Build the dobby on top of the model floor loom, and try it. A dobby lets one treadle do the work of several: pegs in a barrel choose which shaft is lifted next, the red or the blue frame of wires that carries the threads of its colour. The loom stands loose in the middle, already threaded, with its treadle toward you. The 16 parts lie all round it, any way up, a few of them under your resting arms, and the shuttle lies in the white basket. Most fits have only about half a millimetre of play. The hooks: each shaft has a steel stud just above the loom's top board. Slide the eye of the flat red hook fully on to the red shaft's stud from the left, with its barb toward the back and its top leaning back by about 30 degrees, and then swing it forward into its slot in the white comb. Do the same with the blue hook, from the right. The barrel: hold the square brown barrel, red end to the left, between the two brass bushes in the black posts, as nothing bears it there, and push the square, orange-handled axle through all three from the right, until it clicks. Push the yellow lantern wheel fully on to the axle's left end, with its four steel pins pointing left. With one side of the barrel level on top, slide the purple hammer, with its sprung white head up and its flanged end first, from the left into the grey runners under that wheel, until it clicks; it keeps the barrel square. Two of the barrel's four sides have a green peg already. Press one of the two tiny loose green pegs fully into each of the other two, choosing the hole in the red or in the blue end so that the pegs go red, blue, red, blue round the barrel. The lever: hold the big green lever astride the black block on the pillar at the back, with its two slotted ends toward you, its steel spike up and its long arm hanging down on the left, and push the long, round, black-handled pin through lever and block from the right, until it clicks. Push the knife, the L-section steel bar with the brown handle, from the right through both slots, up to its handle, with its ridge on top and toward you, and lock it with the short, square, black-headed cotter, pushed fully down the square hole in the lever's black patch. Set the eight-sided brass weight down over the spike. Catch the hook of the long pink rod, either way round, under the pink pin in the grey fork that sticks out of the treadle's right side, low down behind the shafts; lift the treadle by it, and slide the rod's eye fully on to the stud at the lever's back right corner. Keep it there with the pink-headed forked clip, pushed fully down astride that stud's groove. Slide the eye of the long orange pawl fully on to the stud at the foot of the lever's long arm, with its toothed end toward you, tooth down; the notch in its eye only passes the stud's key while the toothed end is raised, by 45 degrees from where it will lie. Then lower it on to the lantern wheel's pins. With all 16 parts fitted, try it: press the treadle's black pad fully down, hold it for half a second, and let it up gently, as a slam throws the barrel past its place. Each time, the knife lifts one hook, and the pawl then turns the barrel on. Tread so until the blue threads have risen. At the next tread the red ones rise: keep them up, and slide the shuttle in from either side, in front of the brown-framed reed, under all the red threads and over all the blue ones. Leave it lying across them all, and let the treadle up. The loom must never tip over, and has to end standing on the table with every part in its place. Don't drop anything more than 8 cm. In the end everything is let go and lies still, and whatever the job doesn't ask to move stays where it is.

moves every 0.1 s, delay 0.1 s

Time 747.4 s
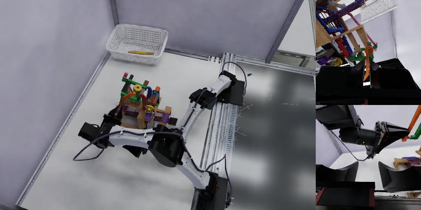C555 R465729364407475527524514596060 L456719401518530594412463529009

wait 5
L499500499
L498501498500499500493
L498501498
L498501497499498501493
L497499498
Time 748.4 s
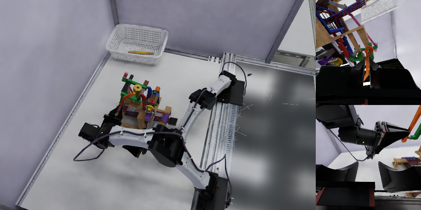C555 R464730365407476527525512596060 L457719401518530594411464529009

L497498498
L496495498500498503493
L496495498500499503493
L497494498500499503493
L498494498
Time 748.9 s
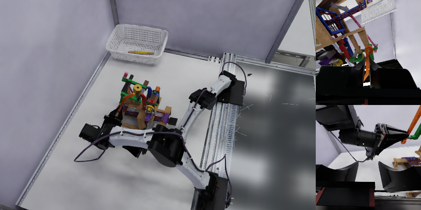C555 R464730365407476527525512596060 L456721400517531593411465528009

L498493499
L499493500
L500493500
L500493500
L500493500
L500493500
L500493500
L500494500
L501496500
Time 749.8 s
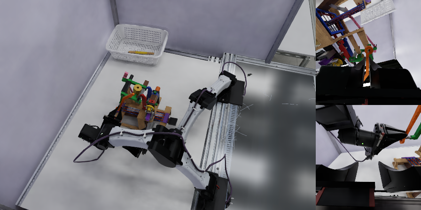C555 R464730365407476527525513596060 L455720400516532593411465528009

L501497500
L501497500
hold
hold
hold
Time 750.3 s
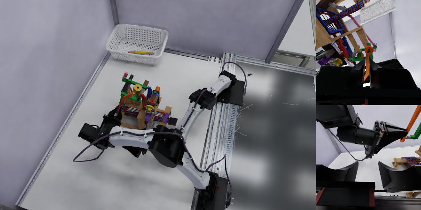C555 R464730365407476527525513596060 L456719400516531594411463527009

L501501501
L502501502
L502501503
L502501503
L502501504
L502502504
L503503505
L503503505
L503504505
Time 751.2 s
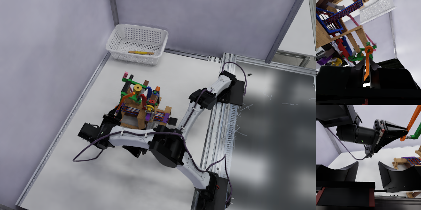C555 R464730365407476527525513596060 L455718400515531594412462527009

L503504505
L503505505
L503505505
L504506505
L504506505
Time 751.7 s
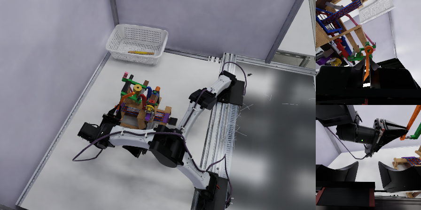C555 R464730365407476527525513596060 L455718400515531594412461527009

L505506504
L505506505
L505506504
L505505504
L503503503
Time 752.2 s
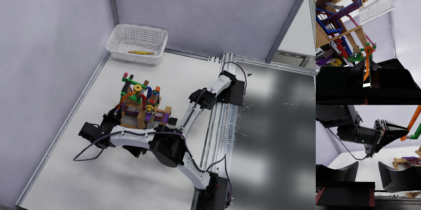C555 R464730365407476527525513596060 L456719401515531594411462527009

L501502501
hold
L500501501
L501501502
L501501503
L501501503
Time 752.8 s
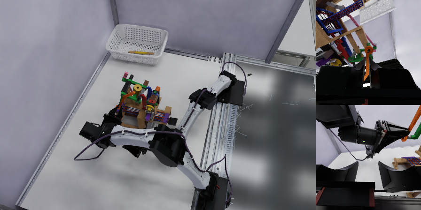C555 R464730365407476527525513596060 L456719401515531594411463527009

L501501504
L502501504
L502501505
L502501506
L502501506
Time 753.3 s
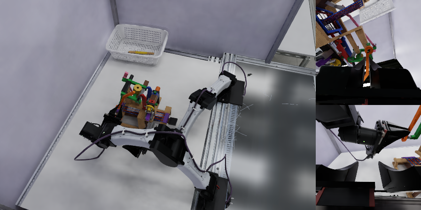C555 R464730365407476527525513596060 L456719402515531594411464526009

L502501506
L501502505
L500502502
L500501502
L499501502
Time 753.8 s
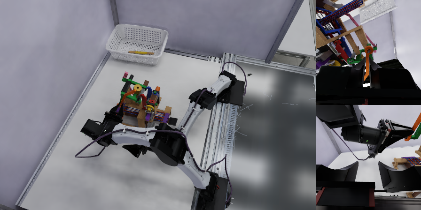C555 R464730365407476527525513596060 L457719404516531594411463527009

L500501502
L500501502
L499502501
L499502501
L499502502
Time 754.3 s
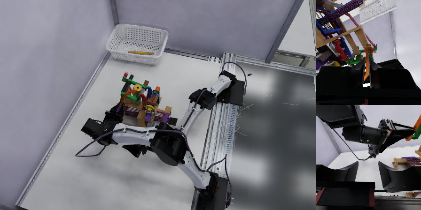C555 R464730365407476527525513596060 L457719405516531594411463527009

L500501502
L500501502
L500502502
L499502501
L499502500
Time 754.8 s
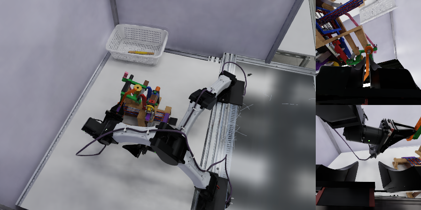C555 R464730365407476527525513596060 L457719405516531594411463527009

hold
hold
L499502500
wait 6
L500501500501500502493
L500502500502500505493
L501502500502500507493
L501502500503501508493
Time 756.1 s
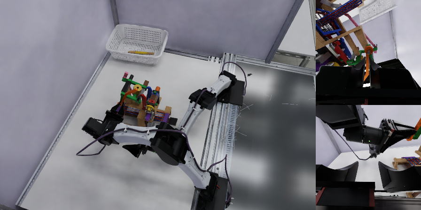C555 R464730365407476527525513596060 L457719405515530594412460527009

L501502500503501508493
L501502500503501509493
L501502500503501511493
L501503499504501513493
L501503499504501515493
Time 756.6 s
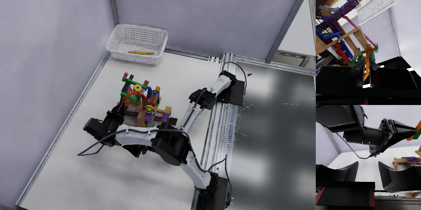C555 R464730365407476527525513596060 L458719405512529595416452525009

L501503499504501516493
L501503499504501516493
L501504499505501516493
L500504499505501516493
L500504498505501516493
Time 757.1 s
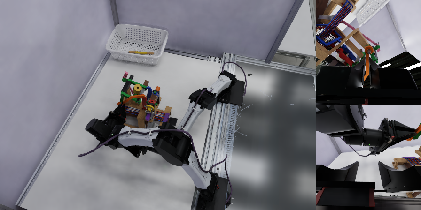C555 R464730365407476527525513596060 L458720405508526596425438523009

L500504498504500515493
L499504498504500515493
L499504498504500515493
L499504498504501515493
L499504498504501514493
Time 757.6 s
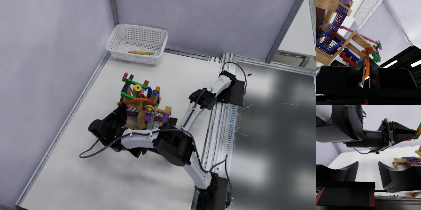C555 R464730365407476527525513596060 L459720405504522598435426519009

L499504498503500513493
L499504498503500513493
L499504498503500513493
L499503498502500510493
L498503498501500507493
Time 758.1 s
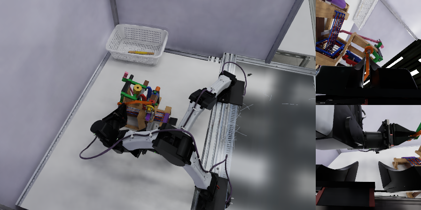C555 R464730365407476527525513596060 L459721405502518598445418516009

L498503498501500505493
L498503498500500504493
L498503498500500503493
L499502498
L499502499
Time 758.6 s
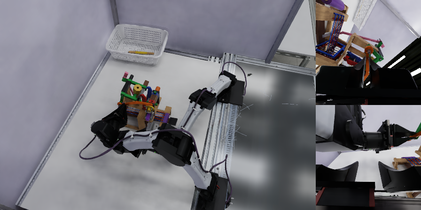C555 R464730365407476527525513596060 L459721405501517598449415515009

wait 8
L500502500500500500493
L500502500501500501493
L500502500501500503493
L500502500502500504493
L500502500502500505493
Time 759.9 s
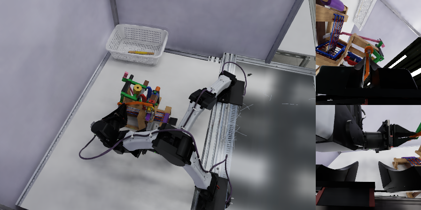C555 R464730365407476527525513596060 L459721405501517599451414515009

L500502499502500506493
L500502500502501506493
L500503499503501506493
L500502499503501506493
L500503499503501507493
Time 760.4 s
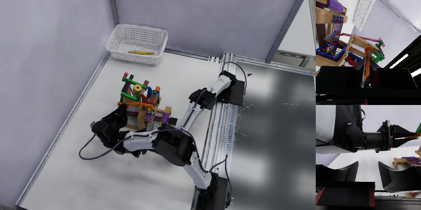C555 R464730365407476527525513596060 L459721405500516599454412514009

L499502499503501507493
L500502499503501507493
L499502500503501506493
L499503499502501505493
L499502499502501504493
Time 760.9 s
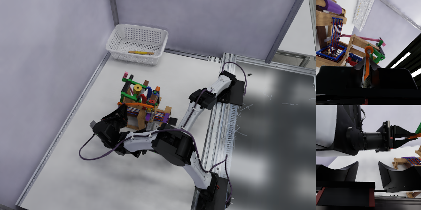C555 R464730365407476527525513596060 L460721404500515599458410513009

L499503500502501503493
L500503500
L500502499
hold
hold
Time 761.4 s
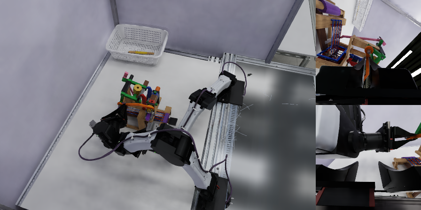C555 R464730365407476527525513596060 L460721405500513599461409512009

hold
hold
hold
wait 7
L500501500500500500514
L500501500500499500509
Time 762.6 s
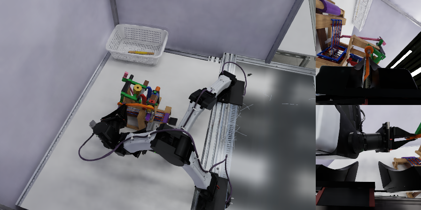C555 R464730365407476527525513596060 L460722404500513599461409512009

L500501500500500500507
hold
L499493497
L499487493
L499483488
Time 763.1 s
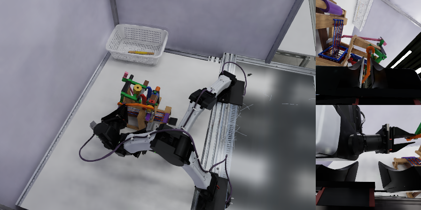C555 R464730365407476527525513596060 L460723404500513599460409512017

L500478486
L502477490
L504476495501501503500
L506474499501501504500
L506473500501501505500
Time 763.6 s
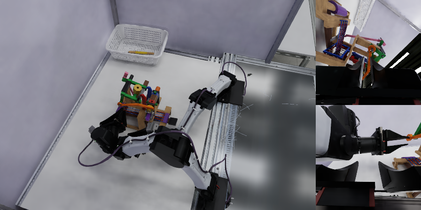C555 R464730365407476527525513596060 L458724400499514599456411513017

L505473500502501506500
L505473501502501506500
L504476501502501505500
L503483501501501504500
L501492502
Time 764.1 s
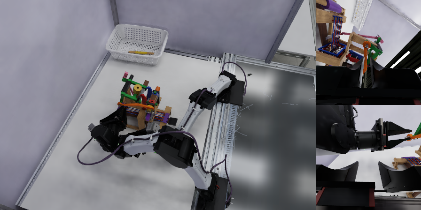C555 R464730365407476527525513596060 L459718400499513599460409512017

L500500502
L500504502
L500504501
L499503501
L499503501
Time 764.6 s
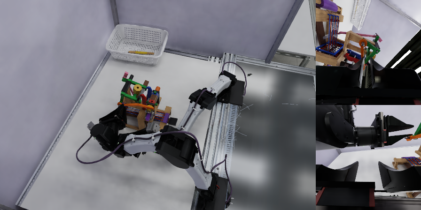C555 R464730365407476527525513596060 L459716400499513599461409512017

L499503501
L499503500
L499503500
L499503500
L499503501
L499503500
L499503500
L499503500
L499503500
L499503500
L499503500
R509496499500500500484 L499502501
R517492498500500499484 L499502501
R523488500499501499489
R528474501497502500500
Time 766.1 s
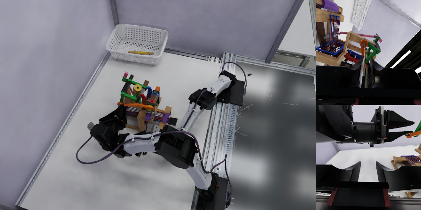C555 R465735366406478527525508596045 L459717400499513599460409512017

R532457501494502502500
R533450503493502503500
R534449508494503502500
R535453511495503501500
R538452517498504499500
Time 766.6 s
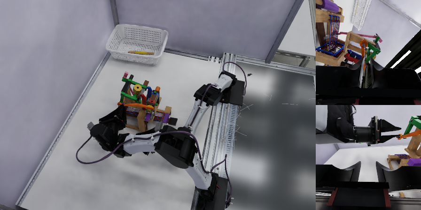C555 R475729366406480528527507596044 L459717400499513599461409512017

R541449521499504498500
R540439529501505497500
R538432536502505497500
R529428544505506497500
R522430549508507496500
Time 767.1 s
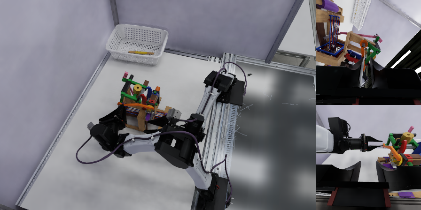C555 R488712375407483531531502595044 L459717400499513599461409512017

R512435552511507495500
R505442554516507493500
R496447557519508492500
R490450558521508491500
R486455557523507491500
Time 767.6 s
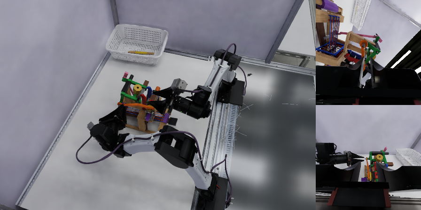C555 R492688395409483538540492591044 L459717400499513599461409512017

R483459555525505490500
R483468549523503490500
R484475542521502489500
R486480536519501489500
R490487522515500491500
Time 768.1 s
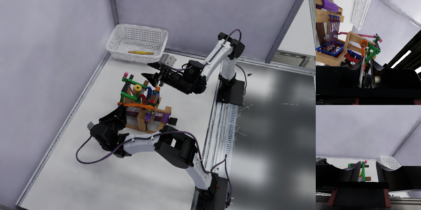C555 R486674418412483545548470582044 L459717400499513599461409512017

R490487524513500492500
R490485529511500492500
R489479538511502493500
R493477532507501496500
R494478533505502496500
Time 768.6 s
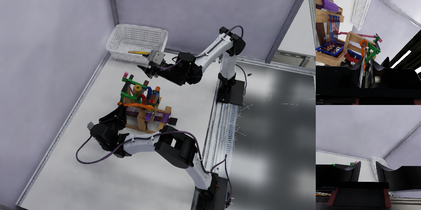C555 R480673430412487547546450573044 L459717400499513599461409512017

R494481533505501495500
R492482539506502493500
R495482531504502496500
R496484534502503496500
R497487533502502495500
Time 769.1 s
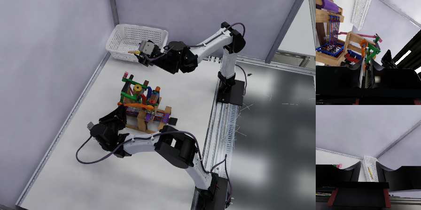C555 R476672445415492551545439565044 L459717400499513599461409512017

R496489539502503494500
R498486532500502497500
R500488535499504497500
R500490534499503496500
R500493539499504495500
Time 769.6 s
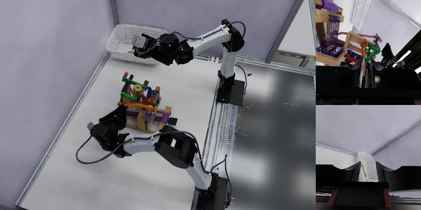C555 R473674458417499556541430559044 L459717400499513599461409512017

R501490531498504498500
R502493533497505498500
R502495532497505497500
R501499537497505496500
R501498530497505498500
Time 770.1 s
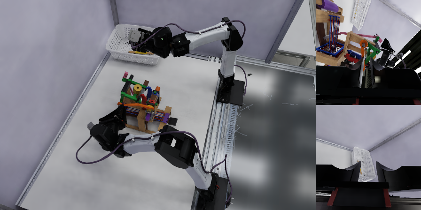C555 R472677472421507561536425556044 L459717400499513599461409512017

R502503532497506497500
R501506530497506497500
R500509535496506495500
R498507527497505497500
R499510530496507497500
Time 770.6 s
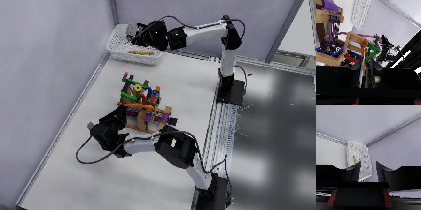C555 R474682486427515567534423554044 L459717400499513599461409512017

R500514529496507496500
R500516534496508495500
R500511526496506497500
R502512530496507498500
R503513529496507498500
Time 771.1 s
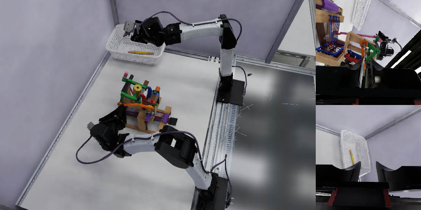C555 R475689499436524573531421553044 L459717400499513599461409512017

R503516533496508497500
R501513525496507498500
R503514528496508498500
R504514528496508499500
R506516533496510499500
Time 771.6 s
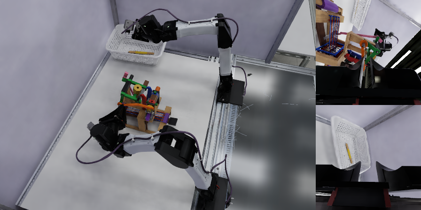C555 R477697511445532577528420554044 L459717400499513599461409512017

R503512525497508500500
R505514528497509499500
R507515527496509499500
R508516530496509499500
R505513524497508500500
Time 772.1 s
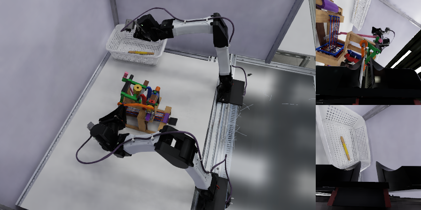C555 R481706521455539580528421554044 L459717400499513599461409512017

R505511523497507501500
R504509518498507502500
R503506516498506502500
R502505514499506502500
R501504512499505502500
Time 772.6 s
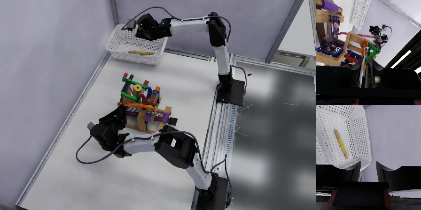C555 R485713529463544582528421555044 L459717400499513599461409512017

R501502512500505503500
R500500511500504503500
R499499510500504503500
R499501509500504503500
R499501509500504503500
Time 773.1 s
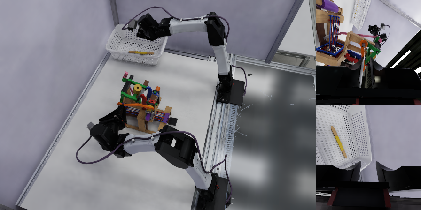C555 R486716532467546582528422555044 L459717400499513599461409512017

R499499508500504503500
R498496506500503504500
R497495504501503504500
R496494503501503504500
R496494503501503504500
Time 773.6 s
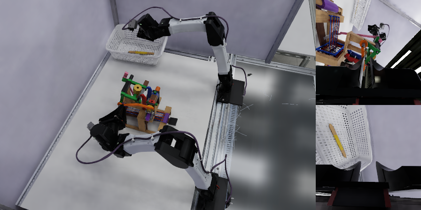C555 R487717534468547582529422556044 L459717400499513599461409512017

R496494503501502504500
R497494503501502503500
R499495502501502502500
R499495502
R501498502
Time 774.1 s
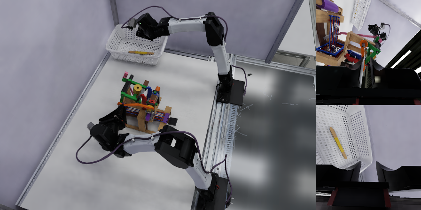C555 R485716534467546583532423555044 L459717400499513599461409512017

R502500501
R502501501
R502501501
hold
hold
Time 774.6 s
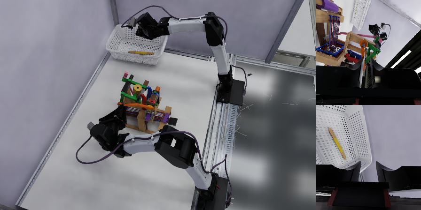C555 R486716535468545583533423554044 L459717400499513599461409512017

L500492492
L499483485
L502471477497498500500
L505458470496496501500
L520447471491494501484
L534442476487493500484
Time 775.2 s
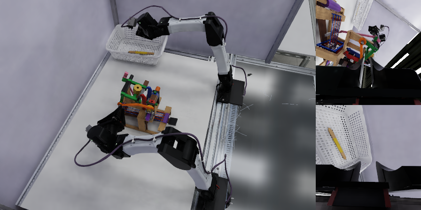C555 R486716535468545583533423554044 L458713395497517599457411514013

L546455487482493496491
L551474493479493492500
L541495497482495490500
L543510501480496487500
L544514501479497487500
